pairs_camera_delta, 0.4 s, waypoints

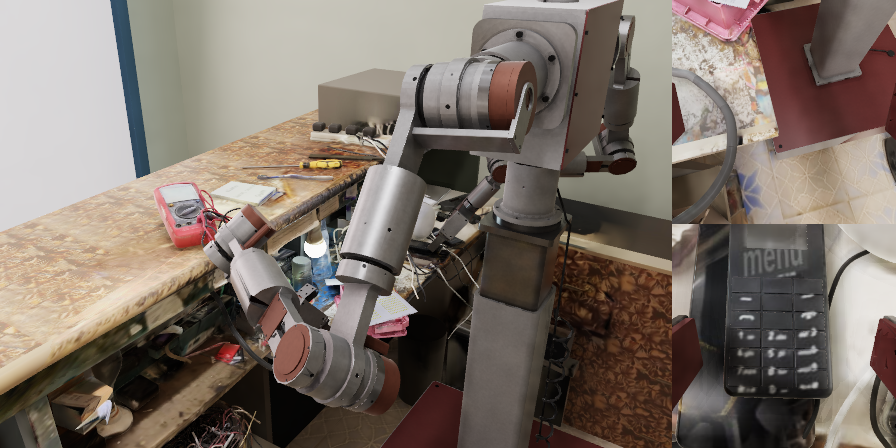R 301 52 1788, -51 65 56, 43 -38 82, 69. L -39 199 1184, 50 49 72, 67 31 -67, 84. Camera 824, 0 -91 -42

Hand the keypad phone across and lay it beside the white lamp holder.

R: position x=-2 y=+10 z=+4 rotation rx=+0.1 ry=-0.1 rz=+0.0 grip=-5 | L: rotation rx=+0.1 ry=+0.0 rz=+0.0
